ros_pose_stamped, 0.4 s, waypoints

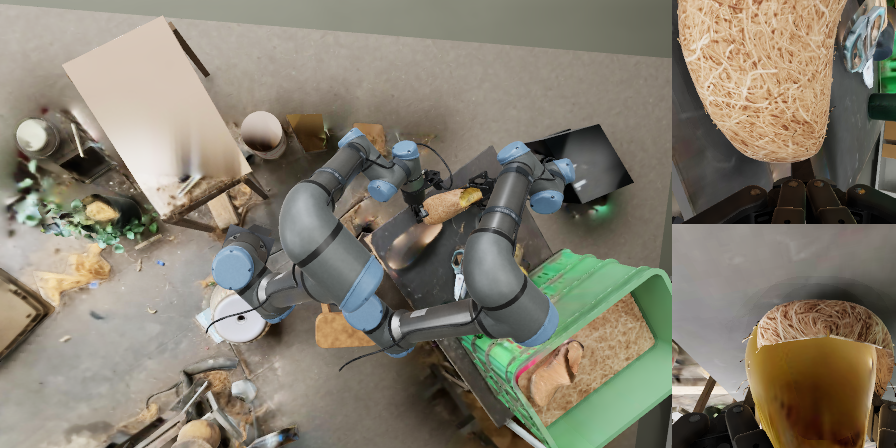R 467 -481 35, -44 42 -79, -70 -71 1, 60. L 325 -343 44, -54 -64 -55, -42 -36 83, 0. Camera 270 107 1090, -6 -16 -99, 35 -93 13
right_pose: {position: {x: 0.4670, y: -0.4815, z: 0.0349}, orientation: {x: -0.876, y: 0.360, z: 0.299, w: 0.119}}
right_gripper: {position: 0.0603}
left_pose: {position: {x: 0.3246, y: -0.3428, z: 0.0438}, orientation: {x: 0.813, y: -0.339, z: -0.142, w: 0.451}}
left_gripper: {position: 0.0000}

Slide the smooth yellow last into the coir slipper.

right_pose: {position: {x: 0.4677, y: -0.4818, z: 0.0353}, orientation: {x: -0.875, y: 0.360, z: 0.301, w: 0.119}}
right_gripper: {position: 0.0258}
left_pose: {position: {x: 0.3248, y: -0.3428, z: 0.0439}, orientation: {x: 0.814, y: -0.340, z: -0.142, w: 0.450}}
